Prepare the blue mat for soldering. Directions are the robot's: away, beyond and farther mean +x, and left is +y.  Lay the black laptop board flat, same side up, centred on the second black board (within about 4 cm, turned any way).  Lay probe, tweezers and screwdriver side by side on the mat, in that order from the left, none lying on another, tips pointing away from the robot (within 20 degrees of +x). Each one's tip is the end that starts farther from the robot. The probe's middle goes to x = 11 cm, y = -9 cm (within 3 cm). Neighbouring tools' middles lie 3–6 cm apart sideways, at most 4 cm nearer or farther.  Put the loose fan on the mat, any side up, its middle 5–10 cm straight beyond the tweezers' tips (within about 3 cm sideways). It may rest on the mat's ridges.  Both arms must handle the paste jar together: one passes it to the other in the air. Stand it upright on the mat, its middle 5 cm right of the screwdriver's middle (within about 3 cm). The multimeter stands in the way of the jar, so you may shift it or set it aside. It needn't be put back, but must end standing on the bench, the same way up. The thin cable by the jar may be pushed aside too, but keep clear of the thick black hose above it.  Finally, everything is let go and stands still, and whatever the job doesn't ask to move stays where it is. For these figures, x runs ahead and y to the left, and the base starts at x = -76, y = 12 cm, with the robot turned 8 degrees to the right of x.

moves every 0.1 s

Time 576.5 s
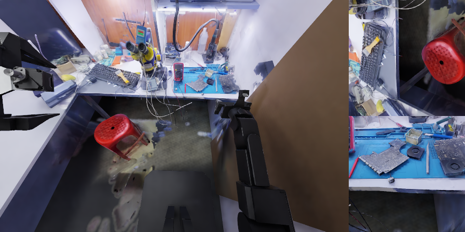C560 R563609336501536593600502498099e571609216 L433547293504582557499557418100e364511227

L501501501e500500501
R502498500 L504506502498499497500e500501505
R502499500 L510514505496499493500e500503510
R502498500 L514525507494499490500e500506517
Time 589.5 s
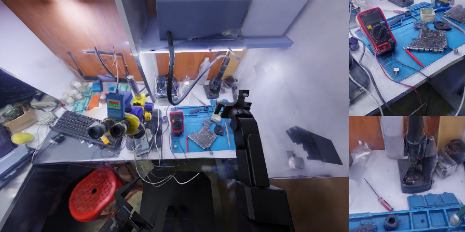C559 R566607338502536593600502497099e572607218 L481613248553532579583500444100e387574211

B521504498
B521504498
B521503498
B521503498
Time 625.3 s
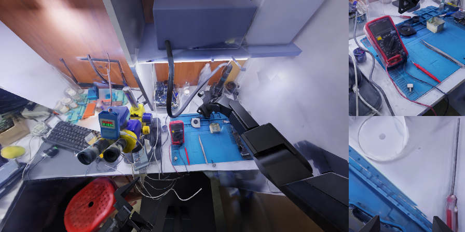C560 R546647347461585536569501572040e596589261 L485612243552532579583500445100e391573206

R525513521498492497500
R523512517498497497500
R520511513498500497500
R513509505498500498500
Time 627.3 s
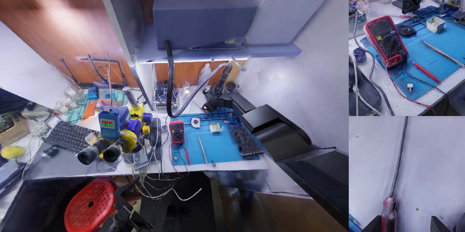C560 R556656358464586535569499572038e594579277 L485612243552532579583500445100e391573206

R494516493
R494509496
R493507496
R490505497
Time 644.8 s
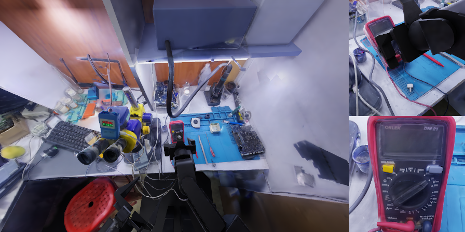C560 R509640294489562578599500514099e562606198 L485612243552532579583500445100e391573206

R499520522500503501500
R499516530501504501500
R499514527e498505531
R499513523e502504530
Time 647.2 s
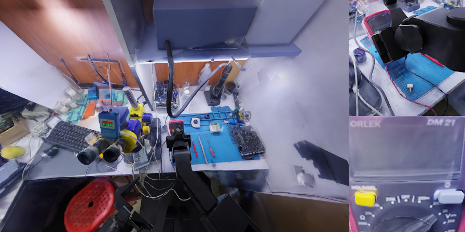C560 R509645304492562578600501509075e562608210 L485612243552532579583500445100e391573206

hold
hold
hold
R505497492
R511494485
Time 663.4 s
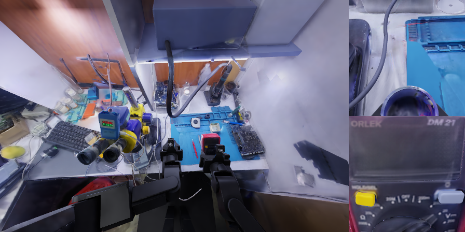C560 R546635280500563578600500500075e590595182 L500642292499548588600501500036e436603234

R462507514500497501490 L481480449499523499500e437480475
R450508520501495500490 L476489451497523499500
R442510523500494501490 L473491464499521500500
R440513521499494501490 L475491472500518500500
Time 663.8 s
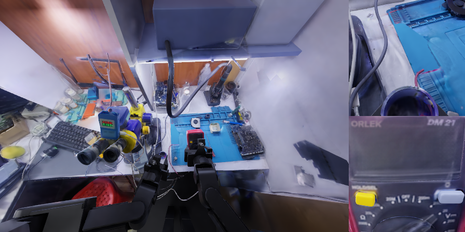C560 R528638287495562578600501505075e577602191 L491637275527548583595501469036e412593228

R450514526500495499490e461515530 L481494478499515500500
R457515529500496499490 L483497480498513500500
R470515531 L488498485499509500500
R477513531 L489499489499506501500
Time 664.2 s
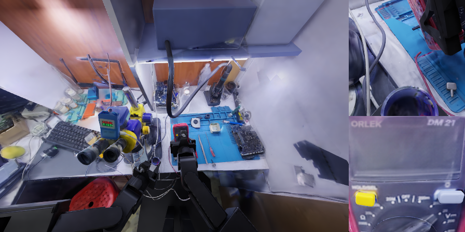C560 R513643298492562578600501509075e565606202 L485636268540548578589501454036e400584228

R484513524 L497500493498503500500
R488513519 L499500497
R494513512e500502521
R499511509e504501519
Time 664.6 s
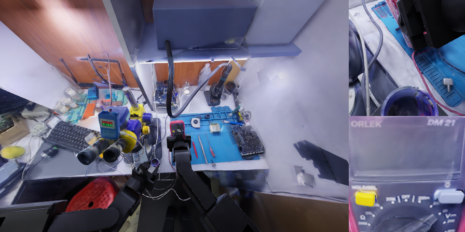C560 R509648305492563578600502508075e561608210 L485635267542549577588501452036e398583228

R498504506501498499525
R501503502500499499525
R503501502501499499523
R503502501500499498505
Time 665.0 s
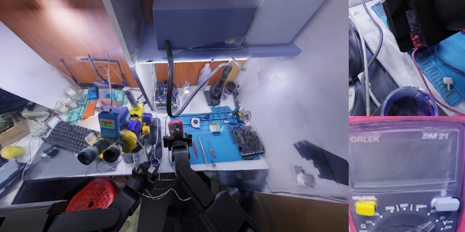C560 R508648306492562578600502509099e561608212 L484636267541549577588501452036e398583228

R503503500
R503502500
R503502500
R505495490
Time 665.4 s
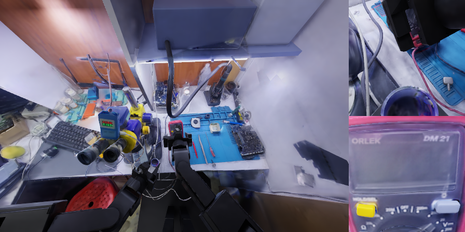C560 R508648306492562578600501509099e562608211 L484636267541549576588501452036e398583228

R505487481
R505474465501500501468
R504469451500500501468
R504473456500500502460
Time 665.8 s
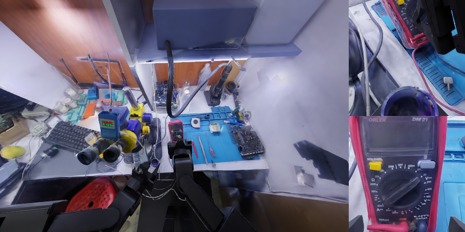C560 R510640293493562578600500509060e565606202 L484636267541549576588501452036e398583228

R503478468500500502460e513493476
R503488485500500501467e509496491
R500493495501499501488
R500499497
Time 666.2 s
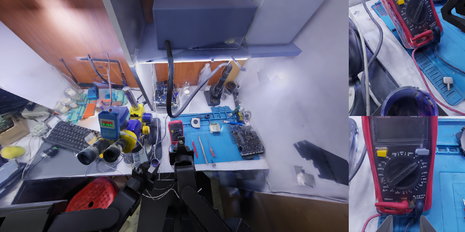C560 R511636288492562578600501509021e568605198 L484636267541549576588501452036e398583228

R500500497
R500500497
R500500497
R500500497
R500500497
hold
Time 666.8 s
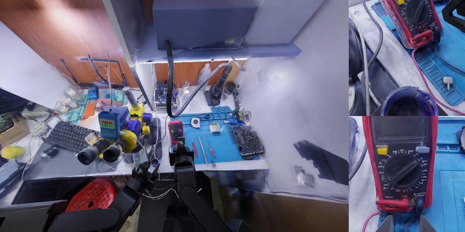C560 R511636287492562578600501509021e568605197 L484636267541549576588501452036e398583228

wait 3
R500500500e500499500
R500502501499498500500e501499501
R500504502497496500500e502500501
R503506504496496500500e504500502
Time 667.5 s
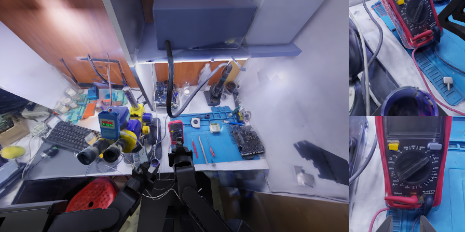C560 R509637287487564576599503515021e569605197 L484636267541549576588501452036e398583228

R506508507496495500500e505500503
R505509509496493499500e506500505
R507509510495493499500e507500505
R507508511494492500500e508500507
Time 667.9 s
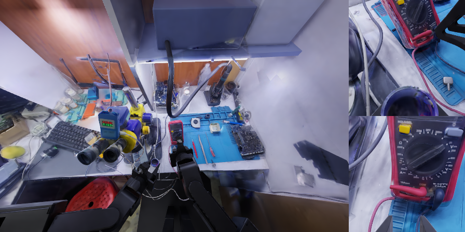C560 R508642286477571567596506527021e571605197 L484636267541549576588501452036e398583228

R510507512495491500500e509500508
R512505512495489500500e510500507
R514504511495489499500e510500507
R515501511496489499500e509500508
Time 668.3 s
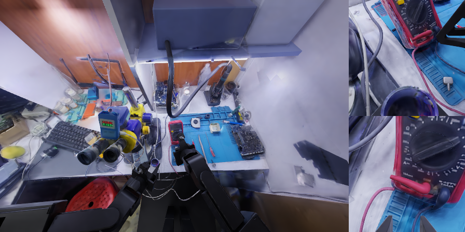C560 R509645286464576553589511544021e574605198 L484636267541549576588501452036e398583228

R515499509496487500500e510499508
R519497509496487500500e510499508
R522495510498488499500e510499508
R523493509499488498500e510499508
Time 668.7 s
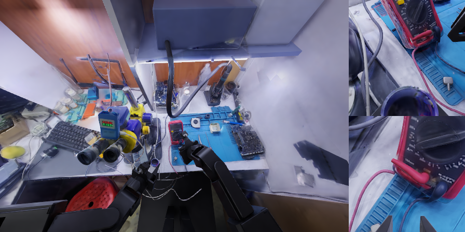C560 R514645285452579538577516562021e578604200 L484636267541549576588501452036e398583228

R524492506499487498500e509499508
R526490507501487498500e509499508
R528489508502487498500e509499508
R528489507503487497500e508499508
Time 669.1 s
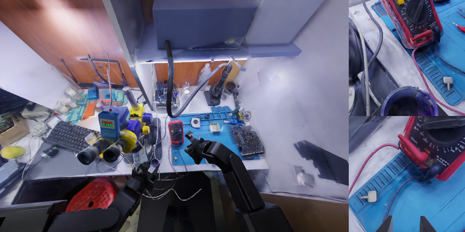C560 R521642283446580525560516578021e581604201 L484636267541549576588501452036e398583228

R529489508504489496500e508499507
R528488506504490497500e507499507
R528488506505490496500e507499506
R527489507505491496500e506499507
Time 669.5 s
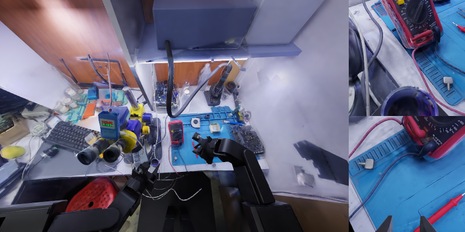C560 R531639281445582518545510589021e584603202 L484636267541549576588501452036e398583228

R525489508505492497500e506499507
R523491507505493496500e505499506
R521493507505495496500e504499505
R517493507504496497500e503499504
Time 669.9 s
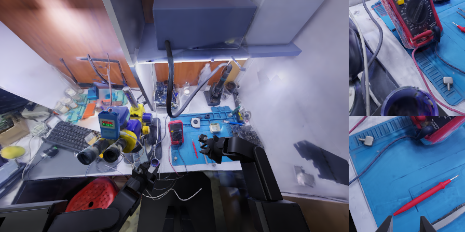C560 R538636280447583516534504594021e586603203 L484636267541549576588501452036e398583228

R514493507504498498500e502499504
R509495508503500499500e502500504
R506497506e501500503
R504497506
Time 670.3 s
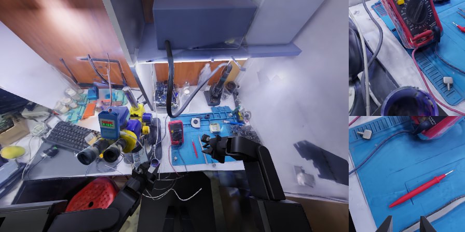C560 R540635281447583516533502595021e586603204 L484636267541549576588501452036e398583228

R504498506
R504497506
R504497506
R503498505
R501499503
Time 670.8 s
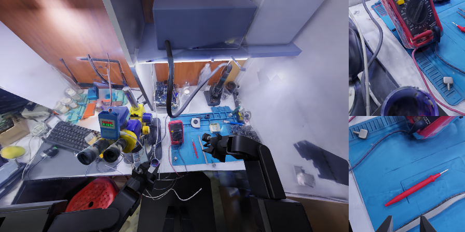C560 R541635282448583518533501594021e586603204 L484636267541549576588501452036e398583228

hold
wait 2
L505501501501502499500e501501500
L519503503501505498500e507506499
L534506506501510497500e515513498
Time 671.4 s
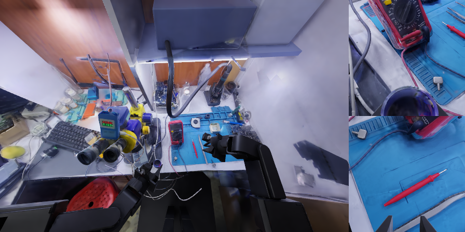C560 R541635282448583518533501594021e586603204 L490636266548549573584498446036e400584228

L549508509502513496500e523519497
L553511509502515498500e528522497
L553516507501516501500e531522497
L547517506501515503500e531521496
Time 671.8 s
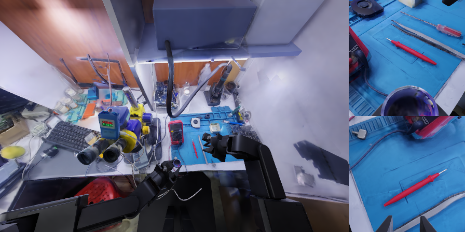C560 R541635282448583518533501594021e586603204 L513640266566546559567497426036e410592227

L538518505500512504500e528517497
L527516504500509504500e523513497
L516512502500506504500e515508498
L504507504e507503499
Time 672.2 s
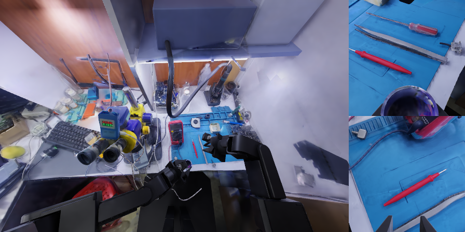C560 R541635282448583518533501594021e586603204 L523644266571550550557499418036e417597226

L500503503
L499502502
L499501502
L499501502
L499501502
hold
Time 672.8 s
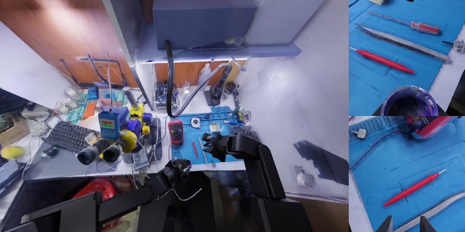C560 R541635282448583518533501594021e586603204 L523645267571550550558500418036e418597226

hold
hold
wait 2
L508500505
L517500511
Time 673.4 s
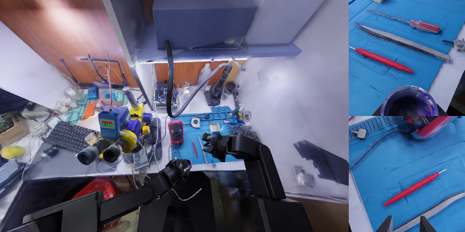C560 R541635282448583518533501594021e586603204 L524646267570551549558499418036e420598226

L528498521
L532496530
L529495535503499499500
L526496531
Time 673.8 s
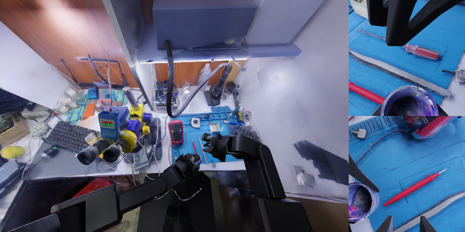C560 R541635282448583518533501594021e586603204 L537645274571550550558499418036e430602231

L518499522
L513499519
L506498514
L501498511
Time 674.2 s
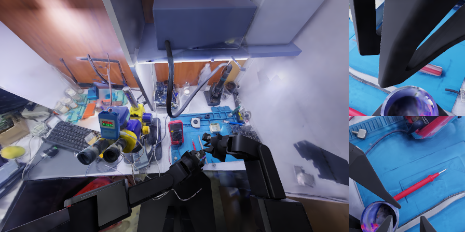C560 R541635282448583518533501594021e586603204 L541646277571550550558499419036e435604234

L499497509
L499496509
L499496509
L499496509
L499497507
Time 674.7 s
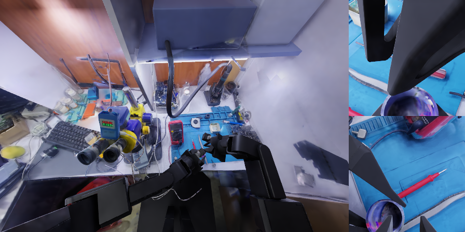C560 R541635282448583518533501594021e586603204 L541645279571550550558500419036e435603235

L499498503
hold
hold
R499505499
R498511498
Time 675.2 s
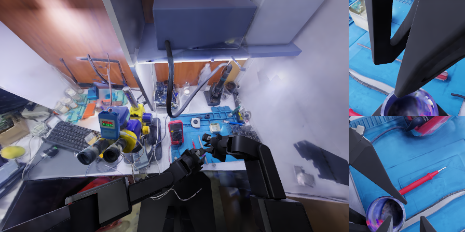C560 R542636283449584519533499595021e586603204 L541645279571550550558500419036e435603235

R498513498e505498499
R494514496e507497499
R496513493
R502511494
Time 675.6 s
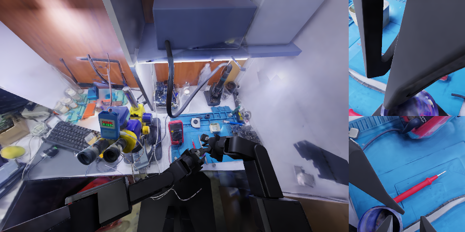C560 R540639284448583520534499594021e587603205 L541645279571550550558500419036e435603235

R502508494
R501506494e512495500
R501504495e512495500
R503505493498497498500
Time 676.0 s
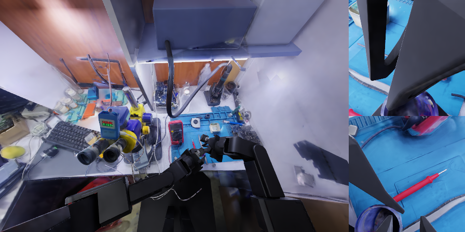C560 R540640284448583520534499594021e589602205 L541645279571550550558500419036e435603235

R500503495
R499503495
R500501496499500500479
R501501497500500500479
